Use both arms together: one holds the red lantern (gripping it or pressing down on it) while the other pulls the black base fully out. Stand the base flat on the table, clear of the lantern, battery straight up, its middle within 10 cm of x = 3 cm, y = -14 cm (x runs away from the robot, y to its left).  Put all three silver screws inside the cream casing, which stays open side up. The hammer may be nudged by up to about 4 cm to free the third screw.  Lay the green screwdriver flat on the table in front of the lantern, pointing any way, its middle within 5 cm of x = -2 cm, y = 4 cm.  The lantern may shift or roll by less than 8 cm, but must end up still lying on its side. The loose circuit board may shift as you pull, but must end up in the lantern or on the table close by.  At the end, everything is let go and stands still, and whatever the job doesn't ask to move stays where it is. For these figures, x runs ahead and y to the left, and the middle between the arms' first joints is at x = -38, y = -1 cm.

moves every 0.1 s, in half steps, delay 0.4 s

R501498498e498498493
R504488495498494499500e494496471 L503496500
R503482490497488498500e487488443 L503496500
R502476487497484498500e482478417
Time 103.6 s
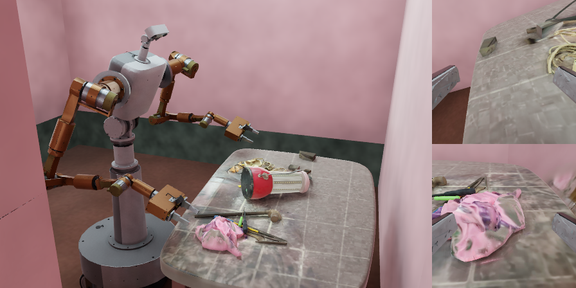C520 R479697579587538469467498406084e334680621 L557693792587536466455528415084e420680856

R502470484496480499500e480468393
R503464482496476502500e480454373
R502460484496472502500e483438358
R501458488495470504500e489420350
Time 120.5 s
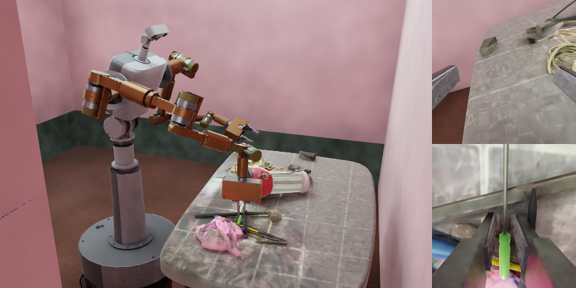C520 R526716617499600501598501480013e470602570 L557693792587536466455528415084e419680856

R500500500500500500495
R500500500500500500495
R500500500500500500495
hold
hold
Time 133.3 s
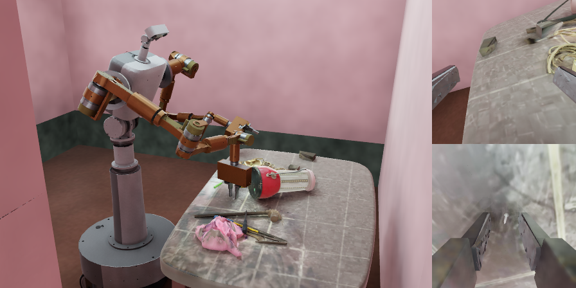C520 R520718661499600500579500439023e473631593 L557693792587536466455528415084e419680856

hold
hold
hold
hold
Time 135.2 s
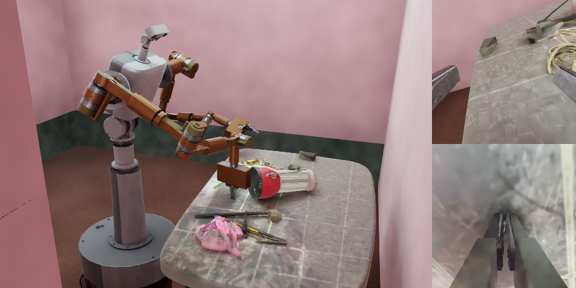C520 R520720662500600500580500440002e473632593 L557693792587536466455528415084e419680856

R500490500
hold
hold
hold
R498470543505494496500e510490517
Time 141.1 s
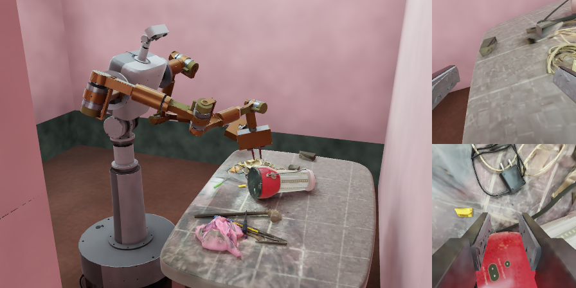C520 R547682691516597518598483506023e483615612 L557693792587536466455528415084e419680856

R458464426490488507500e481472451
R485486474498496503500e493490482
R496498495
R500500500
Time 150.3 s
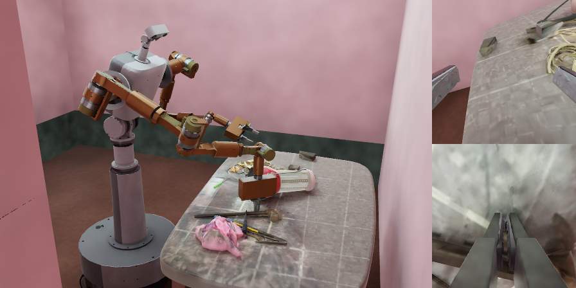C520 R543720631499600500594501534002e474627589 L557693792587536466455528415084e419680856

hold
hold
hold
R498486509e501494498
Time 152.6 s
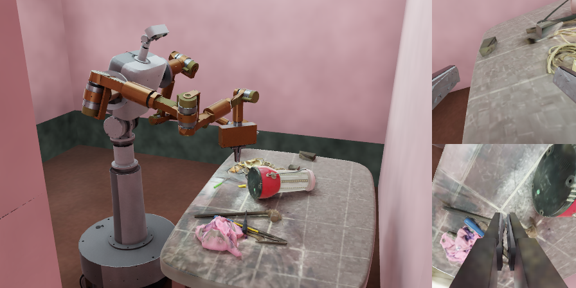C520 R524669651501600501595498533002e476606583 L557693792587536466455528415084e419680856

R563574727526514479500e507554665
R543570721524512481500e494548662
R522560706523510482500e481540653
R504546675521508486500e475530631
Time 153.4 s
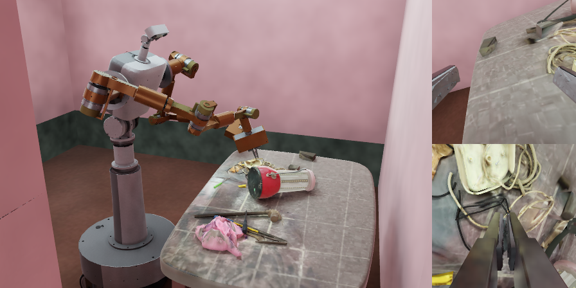C520 R551696730531590531593465507002e481624637 L557693792587536466455528415084e419680856

hold
hold
hold
R506516502503504502500e494508508
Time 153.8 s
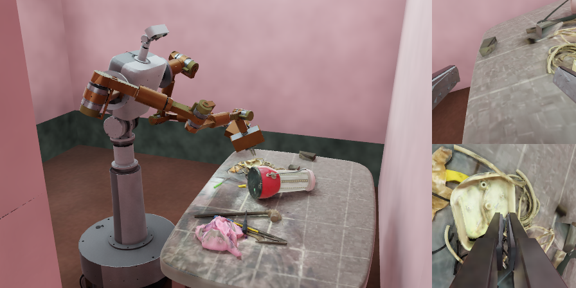C520 R550699744535587535592461504002e478626650 L557693792587536466455528415084e419680856

R517552508508516506500e483518532
R516584509508524509500e475524551
R504574508507518508500e477520545
R498534503504508505500e490510517
R497506500
hold
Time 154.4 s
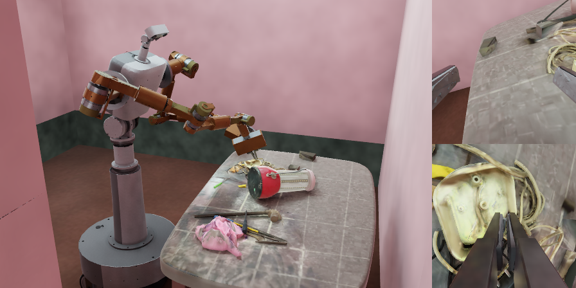C520 R553707744536587535593464495002e476628653 L557693792587536466455528415084e419680856

hold
hold
R500500500500500500521
R500498500500500500521
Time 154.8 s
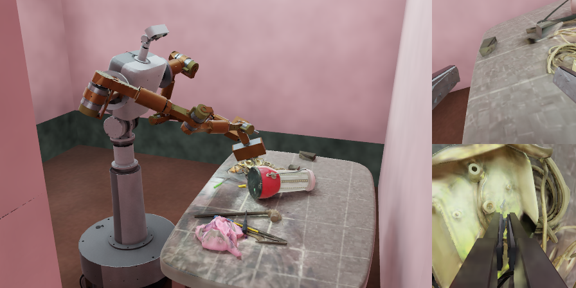C520 R553714745535587535594467488002e473630658 L557693792587536466455528415084e419680856

R495470496500500500507
R492442491
R499460492
R501490496
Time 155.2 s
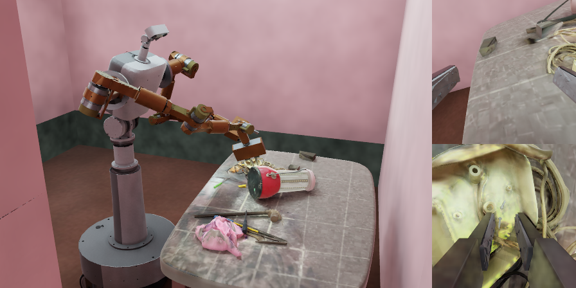C520 R553714745535587535594467488019e474630657 L557693792587536466455528415084e419680856

hold
hold
hold
hold
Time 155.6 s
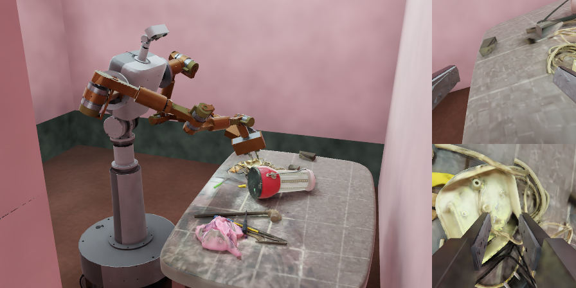C520 R552705745535587535594467488023e476629652 L557693792587536466455528415084e419680856

R506494482e506498485
R516478432494502505500e518490446
R523456365487504510500e531478401
R520434313485504514500e535462356
R503418275480504517500e529448330
R477406259477504518500e514438321
R455404262477502518500e497434326
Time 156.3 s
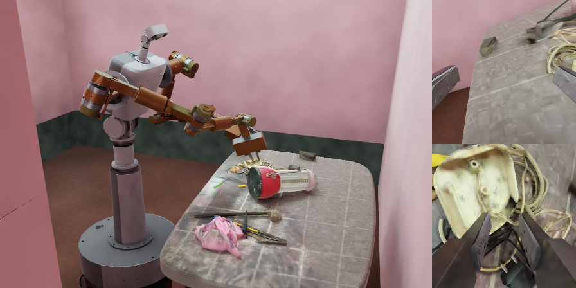C520 R553703735532589532595470489023e478627644 L557693792587536466455528415084e419680856

R440412286477500518500e483436348
R441430334479500514500e479448384
R462456397487502508500e482466430
R484482461e491486471
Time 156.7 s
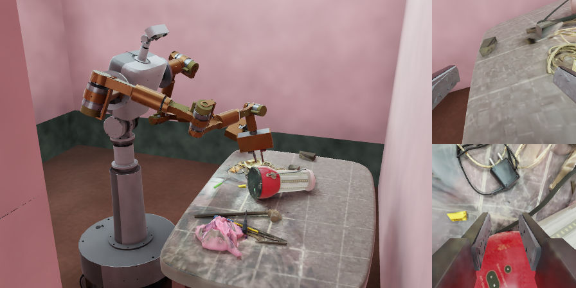C520 R550685689521596518598481491023e482617612 L557693792587536466455528415084e419680856

R498496493
hold
hold
hold
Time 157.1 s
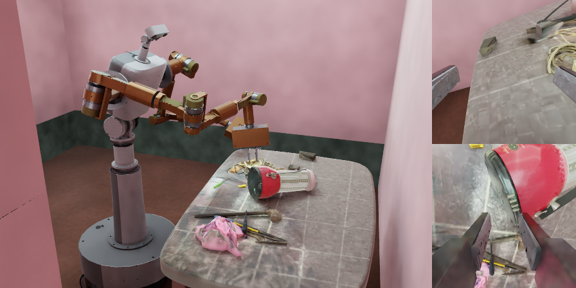C520 R541673659512599505599488492023e479607590 L557693792587536466455528415084e419680856

R504510491e498504496
R520538463500500503500e493516492
R536572427500500507500e490530487
R543602392497502510500e485540484
R535622369494502511500e482546481
R520628356494502511500e479546482
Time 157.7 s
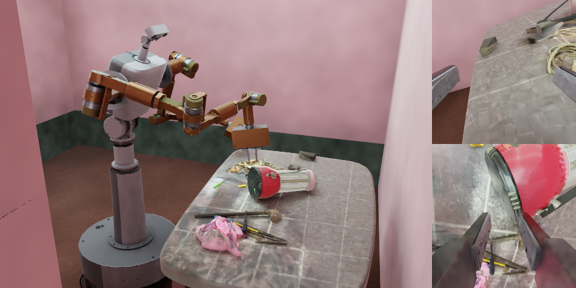C520 R541674658512599506599488492023e479608589 L557693792587536466455528415084e419680856

R505620359494502511500e479542482
R494598381493502510500e482534487
R490560426495502506500e490522493
R496522472e495508496
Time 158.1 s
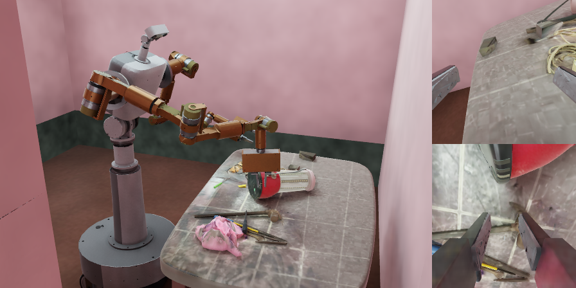C520 R549696634505600503600495493023e476616586 L557693792587536466455528415084e419680856

R501504496
hold
hold
hold
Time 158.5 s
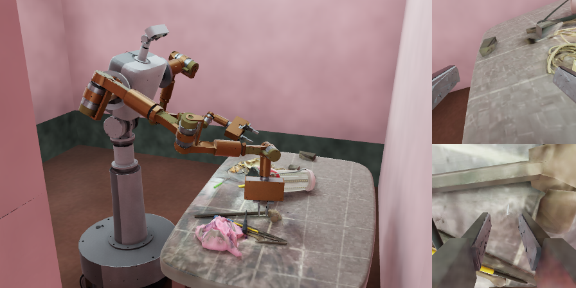C520 R548714613499600499600501491023e472622583 L557693792587536466455528415084e419680856

R500512500
R501522498
R500522500
R500518500
R500514500
R500512500
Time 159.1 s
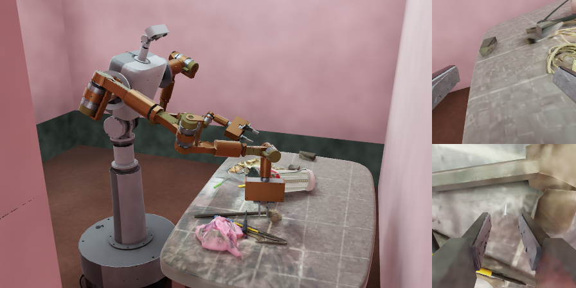C520 R549715613499600499600500492023e472623583 L557693792587536466455528415084e419680856

R500512500
R501512498
R501512498
R500508500
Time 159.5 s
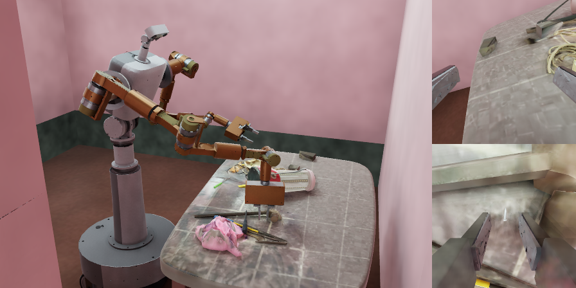C520 R549718613499600499600501492023e473624585 L557693792587536466455528415084e419680856

hold
hold
hold
hold
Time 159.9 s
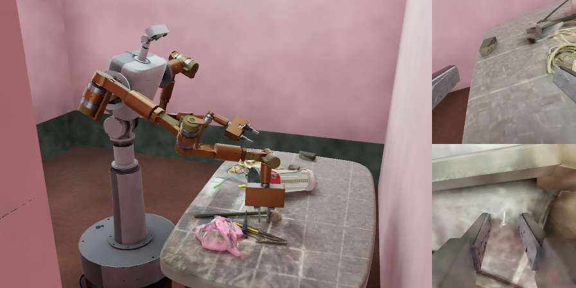C520 R549720613499600499600501492023e473625586 L557693792587536466455528415084e419680856

R500502500500500500495
R500504500500500500495
R500504500500500500493
R500502500500500500493
R499502502500500500493
R499502502500500500494
R498502499500500500495
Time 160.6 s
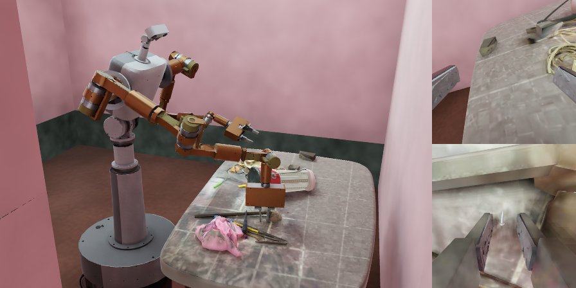C520 R549720613500600499600500491018e473625586 L557693792587536466455528415084e419680856

R496504499500500500495
R500498500500500500495
hold
hold
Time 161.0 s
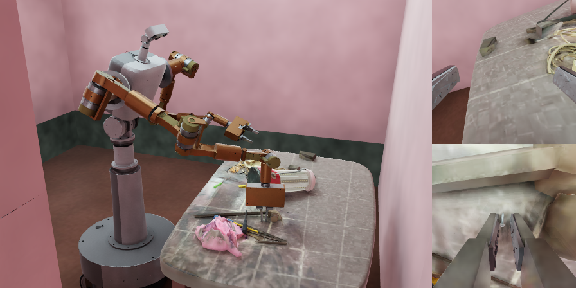C520 R549720613500600500600500492007e473625586 L557693792587536466455528415084e419680856

hold
R500500500500500500507
hold
R500472500
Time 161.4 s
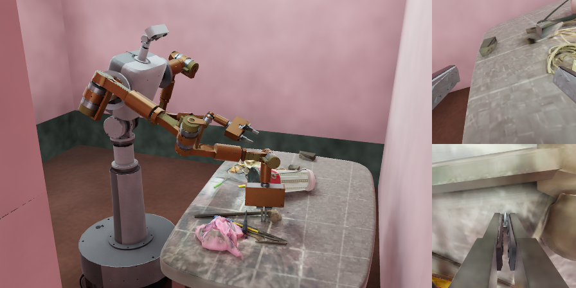C520 R549720613499600500600501492002e473625586 L557693792587536466455528415084e419680856

R500442500
R500460497
R501486498
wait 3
R527448555503496492500e514478515
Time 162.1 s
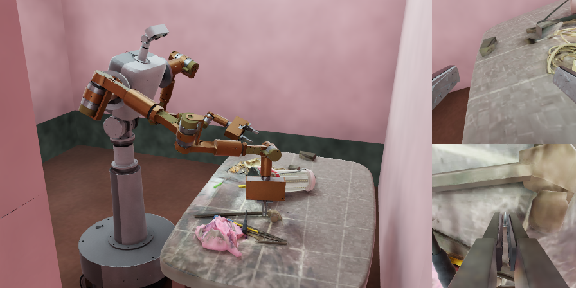C520 R549713613500600499600500492002e473621584 L557693792587536466455528415084e419680856

R569328676511488476500e541430545
R554356645510490480500e533442537
R539328666509486477500e533428547
R520330657507488478500e530424547
R511390603506490485500e517452528
R501478516
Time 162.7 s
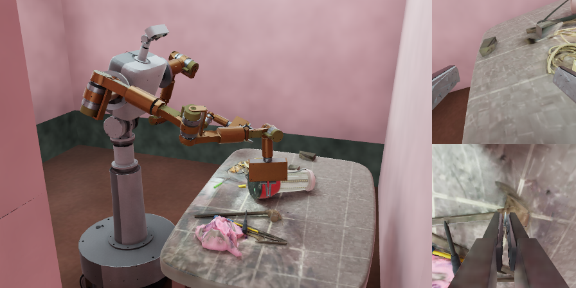C520 R557694633509599504600491496002e477615588 L557693792587536466455528415084e419680856

hold
hold
hold
R503512522502498497500e502508511
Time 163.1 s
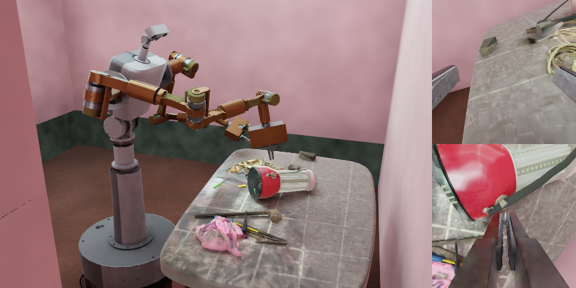C520 R561669657520597510598480502002e482604595 L557693792587536466455528415084e419680856

R512544581504496491500e508528546
R513580657508492486500e514552592
R502600726516488482500e509568629
R480602764521486478500e499576646
R456590777524482478500e485572651
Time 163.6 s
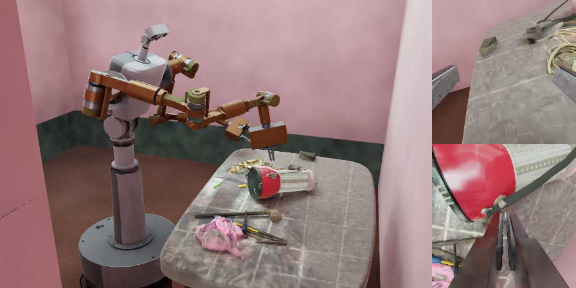C520 R562672659522597510597478501002e482606599 L557693792587536466455528415084e419680856

R436566761526482482500e475562641
R433542712522486487500e473546614
R452520631513490492500e479526572
R479506552505496496500e490510530
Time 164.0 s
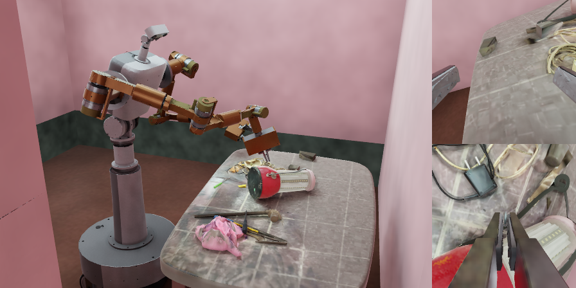C520 R561691707535591524593463506002e483619623 L557693792587536466455528415084e419680856

R496502509
hold
hold
hold
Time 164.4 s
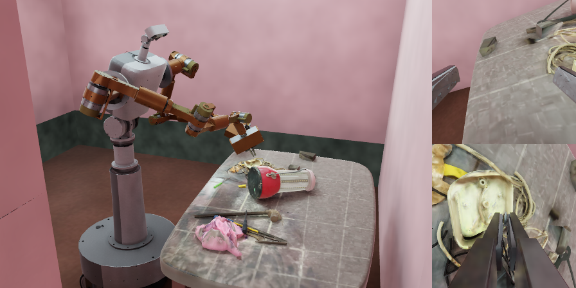C520 R550699744539583539589455509002e479627643 L557693792587536466455528415084e419680856

R506516505503504502500e495506514
R518552513508516509500e482520541
R521582516512526514500e472528561
R506572512509522512500e476524549
R498534506504508505500e489510522
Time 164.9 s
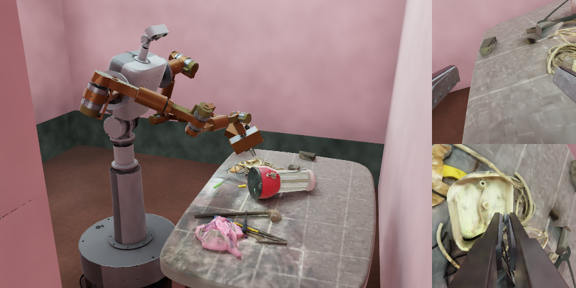C520 R551700744540583539589454507002e478628645 L557693792587536466455528415084e419680856

R498508503
hold
hold
hold
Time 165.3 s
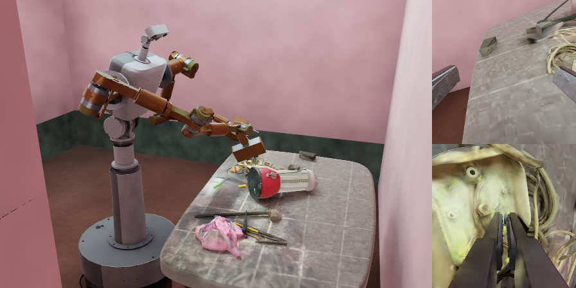C520 R553713745539584539592461492002e474632653 L557693792587536466455528415084e419680856

R500498500500500500521
R500496500500500500521
R496470495500500500506
R492442491
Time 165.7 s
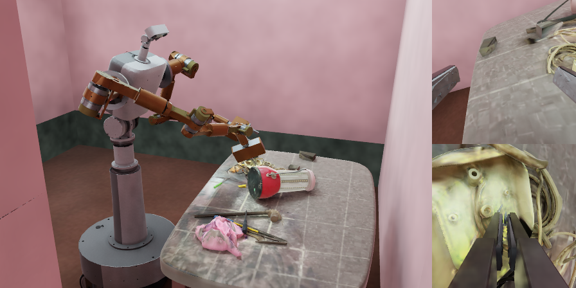C520 R553713746539583539592461492002e474633653 L557693792587536466455528415084e419680856

R497460490
R501488496
hold
hold
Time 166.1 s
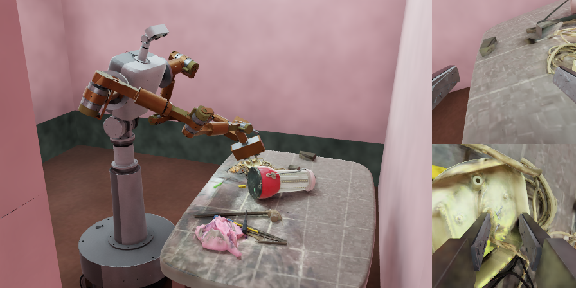C520 R552709746539583539592461492023e475632651 L557693792587536466455528415084e419680856

hold
R508490486e505494486
R527458447e521476448
R545416396497496500500e536450402
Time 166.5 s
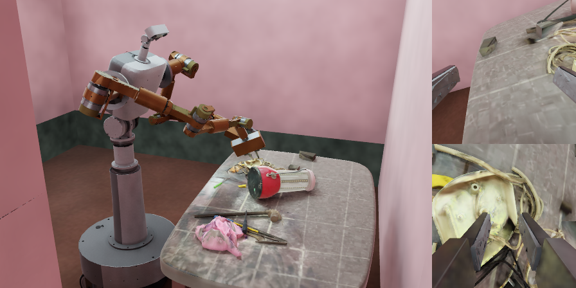C520 R553705746539583540592460492023e477629647 L557693792587536466455528415084e419680856

R549376354496492502500e540422363
R531348331496490502500e532402337
R504336324495486504500e514388326
R476342331495484506500e494386336
R457358351496486505500e479396354
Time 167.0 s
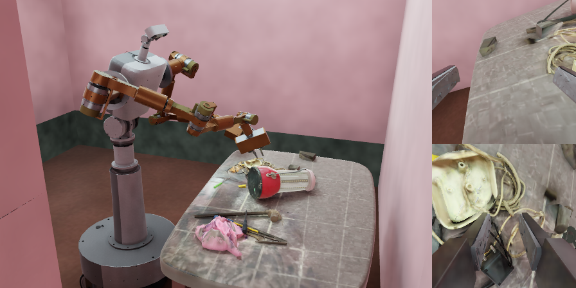C520 R558693731537584540592462495023e481622633 L557693792587536466455528415084e419680856

R451390384496488505500e472418387
R465434429498492503500e478450432
R486474472e490480473
R496496495
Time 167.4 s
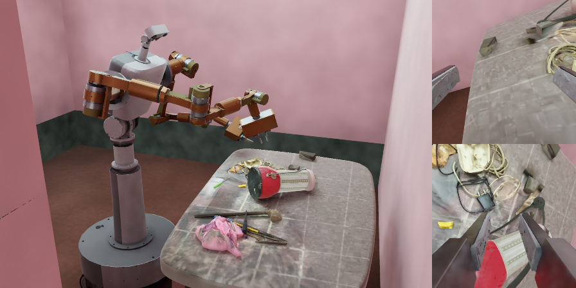C520 R557664700530586541594465505023e484603604 L557693792587536466455528415084e419680856

hold
hold
hold
R501536466e487520473
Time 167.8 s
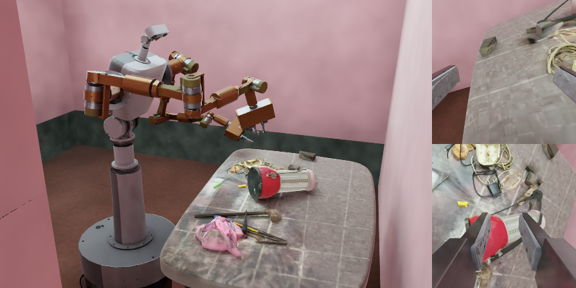C520 R550649683526588541594467511023e479592587 L557693792587536466455528415084e419680856

R498616389e459562417
R483676328e429590380
R474652351e432572400
R483568432e468530456
R495512486
hold
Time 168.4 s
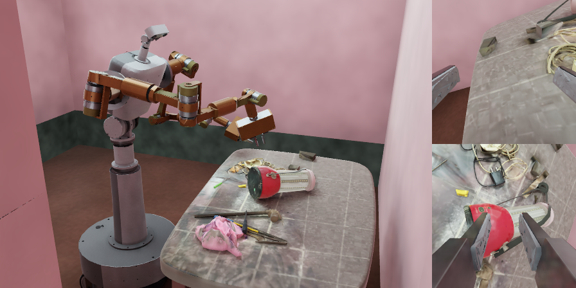C520 R550664669526587541593466512023e475598579 L557693792587536466455528415084e419680856

hold
hold
L502500491497500500500e506502499
L508502466492504504500e522512494
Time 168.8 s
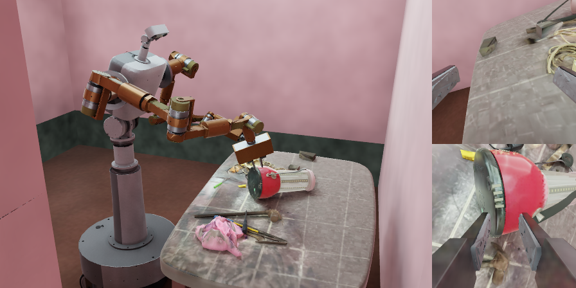C520 R546678655525588540594468511023e468606567 L557693792587536466455528415084e419680856

L516504432483508510500e548522486
L523500395473510513500e574532478
L524496363468514516500e595536469
L523490338467520521500e617536460
L519482320468524523500e636532451
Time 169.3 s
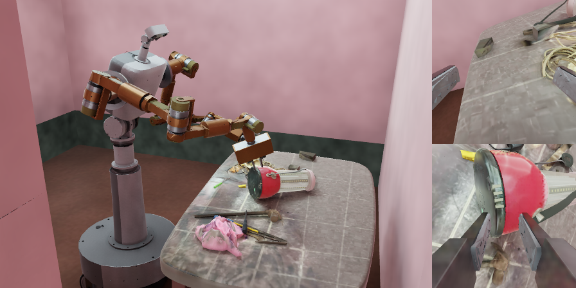C520 R546678655525588540594468511023e468606567 L558693787585537463453523415084e424682855

L512472307470526527500e652522443
L503464305476528529500e665510436
L496458310480530530500e673492432
L490454323487530530500e676474427
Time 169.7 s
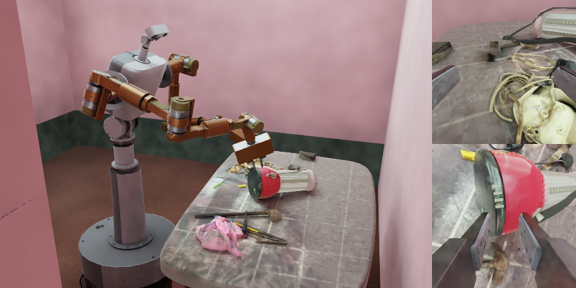C520 R546678655525588540594468511023e468606567 L562693757574538445442496419084e445689848

L488452342497528530500e676454424
L490452366505524531500e672434423
L497452390511518528500e662416429
L505452416517514525500e651402435
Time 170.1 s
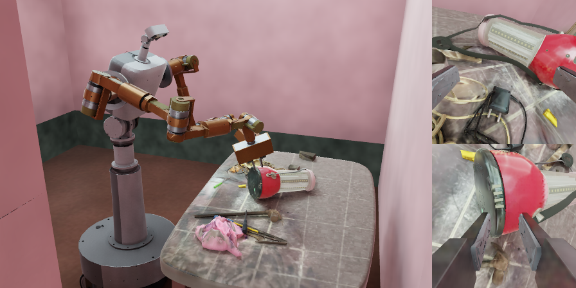C520 R546678655525588540594468511023e468606567 L561687716551542425431467435084e479689835

L515450439519508522500e634392440
L524450461521502518500e618386448
L531448478522496517500e601382458
L538446493521492516500e585386466
